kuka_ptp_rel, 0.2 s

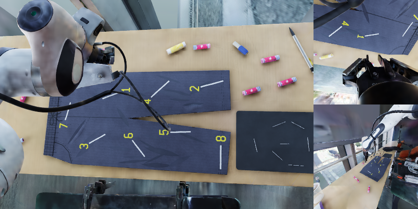R joints 23 48 -15 -88 17 136 -13, 703 127 66, 4 2 -100, -23 97 1, 36. Camera 454 -191 850, 17 18 -97, 5 -98 -17

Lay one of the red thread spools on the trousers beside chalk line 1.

PTP_REL {A1 -2.93, A2 2.74, A3 3.21, A4 5.45, A5 -3.34, A6 -1.59, A7 -15.19}
GRIP(36.1)
